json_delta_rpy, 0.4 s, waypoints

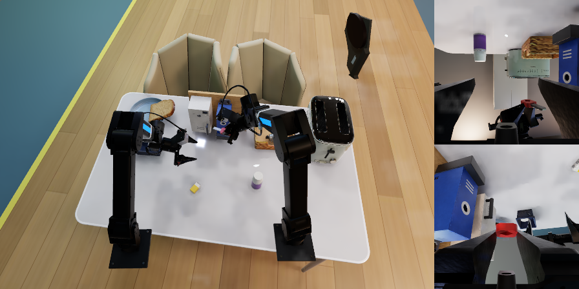R 431 -70 224, 28 58 -76, -90 44 1, 28. L 386 70 151, -4 -91 -41, 100 -4 1, 83. Camera -191 -28 1101, 54 0 -84, -4 -100 -3

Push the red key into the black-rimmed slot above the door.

{"right": {"position": {"x": 1.3, "y": 3.2, "z": 7.0}, "rotation": {"roll": 1.1, "pitch": -0.6, "yaw": 0.4}, "grip": 0.00}, "left": {"position": {"x": 0.0, "y": -0.2, "z": -0.2}, "grip": 1.00}}
